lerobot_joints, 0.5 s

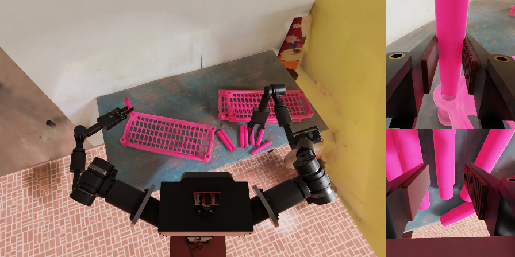R joints -57 63 95 -68 41 116 19, 488 -374 62, -25 1 -97, -7 -100 1, 38. L joints 78 79 -121 -74 -87 51 74, 625 459 162, 73 -62 -28, -65 -76 0, 22. Camera -196 45 1408, 47 0 -88, 0 -100 0
{"right_j1.pos": -57.2, "right_j2.pos": 62.8, "right_j3.pos": 95.2, "right_j4.pos": -68.3, "right_j5.pos": 41.3, "right_j6.pos": 115.9, "right_j7.pos": 18.7, "right_grip.pos": 44, "left_j1.pos": 77.9, "left_j2.pos": 79.3, "left_j3.pos": -120.5, "left_j4.pos": -73.8, "left_j5.pos": -86.6, "left_j6.pos": 51.4, "left_j7.pos": 73.7, "left_grip.pos": 26}

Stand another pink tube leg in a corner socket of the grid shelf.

{"right_j1.pos": -57.9, "right_j2.pos": 63.9, "right_j3.pos": 94.5, "right_j4.pos": -66.1, "right_j5.pos": 40.3, "right_j6.pos": 112.9, "right_j7.pos": 17.5, "right_grip.pos": 44, "left_j1.pos": 77.1, "left_j2.pos": 80.6, "left_j3.pos": -121.3, "left_j4.pos": -72.1, "left_j5.pos": -87.1, "left_j6.pos": 51.1, "left_j7.pos": 76.1, "left_grip.pos": 19}
